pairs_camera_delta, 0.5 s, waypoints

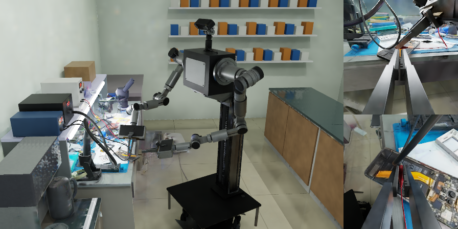R -251 230 1790, -8 90 -42, -99 -4 10, 8. L -163 217 1779, -98 14 13, 7 -35 94, 3. Base. Camera 861, 0 -94 -34

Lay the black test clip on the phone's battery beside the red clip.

R: position x=+0 y=+1 z=-1 rotation rx=-0.2 ry=+0.1 rz=+0.1 grip=+19 | L: position x=+0 y=+0 z=+0 grip=+1 | base forward=+0 left=+0 turn_left=+0.0
